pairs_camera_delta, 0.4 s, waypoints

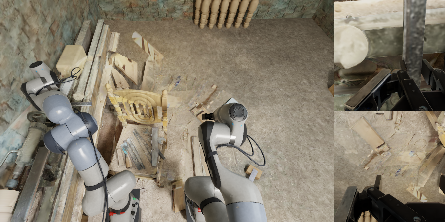R 258 37 1007, -1 10 100, -100 1 -1, 88. L -691 -55 1256, 3 57 82, -2 82 -57, 29. Camera 1357, 0 -56 -83

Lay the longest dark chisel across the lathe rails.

L: position x=-13 y=+1 z=+30 rotation rx=+0.1 ry=-3.2 rz=-1.0 grip=-29
